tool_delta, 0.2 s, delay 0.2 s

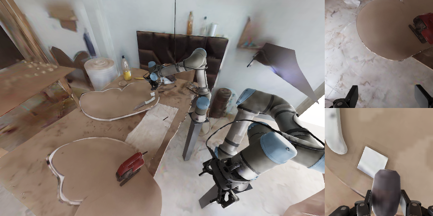R -95 885 1245, 2 100 2, -69 0 72, 46. L 174 575 134, -48 87 -11, -23 0 97, 88. Camera 1005, 0 70 72, 100 0 0

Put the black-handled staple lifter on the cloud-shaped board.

R657553520499498513460 L500500500
